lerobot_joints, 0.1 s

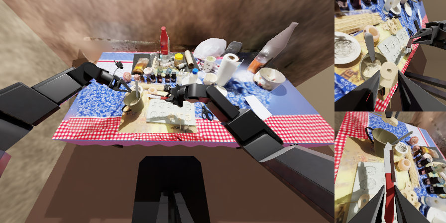R joints -30 18 40 -91 -21 43 44, 543 28 127, 31 71 -63, 94 -15 30, 21. L joints 49 -50 -58 73 101 -28 -69, 574 239 163, -1 -70 -71, -60 -57 57, 37. Torso joints 60. Base. Camera 217 28 546, 50 0 -87, 0 -100 0
{"right_j1.pos": -30.3, "right_j2.pos": 17.6, "right_j3.pos": 40.1, "right_j4.pos": -90.8, "right_j5.pos": -21.2, "right_j6.pos": 43.4, "right_j7.pos": 43.6, "right_grip.pos": 21, "left_j1.pos": 48.5, "left_j2.pos": -49.5, "left_j3.pos": -57.9, "left_j4.pos": 73.2, "left_j5.pos": 100.5, "left_j6.pos": -28.5, "left_j7.pos": -69.0, "left_grip.pos": 37, "t1.pos": 60.0, "forward.pos": 0.0, "left.pos": 0.0, "turn_left.pos": 0.0}

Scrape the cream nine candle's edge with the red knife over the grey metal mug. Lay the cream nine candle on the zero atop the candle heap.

{"right_j1.pos": -29.5, "right_j2.pos": 19.2, "right_j3.pos": 39.6, "right_j4.pos": -93.1, "right_j5.pos": -25.7, "right_j6.pos": 44.3, "right_j7.pos": 47.4, "right_grip.pos": 0, "left_j1.pos": 48.5, "left_j2.pos": -49.8, "left_j3.pos": -57.9, "left_j4.pos": 73.2, "left_j5.pos": 100.5, "left_j6.pos": -28.5, "left_j7.pos": -69.1, "left_grip.pos": 0, "t1.pos": 60.0, "forward.pos": 0.0, "left.pos": 0.0, "turn_left.pos": 0.0}
